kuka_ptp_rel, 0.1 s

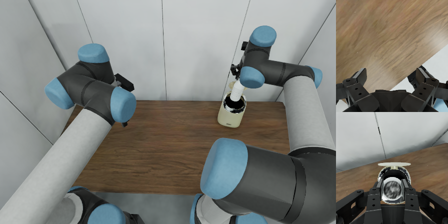R joints -199 -92 96 -119 -89 -2, 587 -301 313, 41 -12 -91, -28 -96 0, 31. L joints -204 -115 104 -79 -91 18, 330 244 308, -1 -1 -100, -67 -74 1, 85. Camera -106 15 859, 65 4 -76, 4 -100 -2

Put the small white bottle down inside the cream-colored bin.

R: GRIP(0.0)
